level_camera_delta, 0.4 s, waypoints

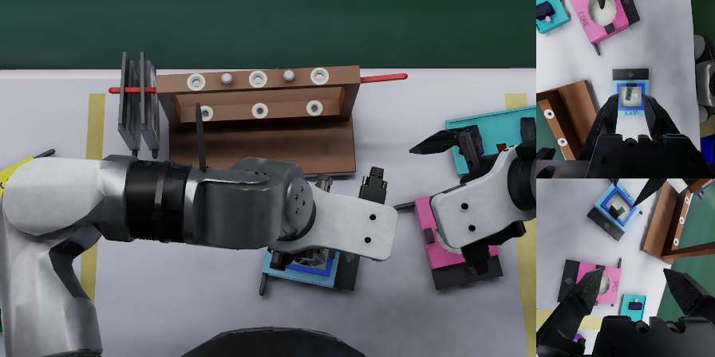R 156 769 160, -60 80 11, -35 -38 86, 81. L 49 781 112, 31 95 -6, -21 0 -98, 32. Camera 847, -1 98 22, 100 1 0

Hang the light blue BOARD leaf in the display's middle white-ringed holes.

R490502491535456493501 L490495500499500500501
